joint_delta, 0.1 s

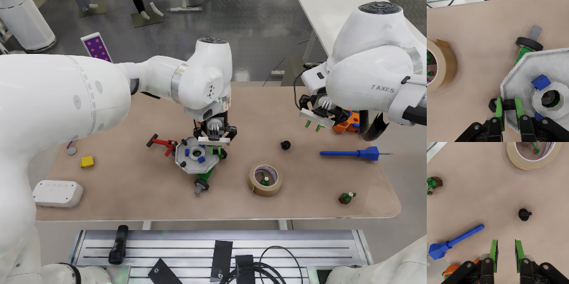R joints 38 -23 -20 -136 -9 114 -124, 420 -297 174, -1 0 -100, 53 85 0, 28. L joints -64 12 23 -109 -15 110 144, 381 5 98, -25 -1 -97, -4 100 0, 19. Camera -10 -1 721, 56 2 -83, 0 -100 -2

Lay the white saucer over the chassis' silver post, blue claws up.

R500500500500500500500501 L498494499483500519502481
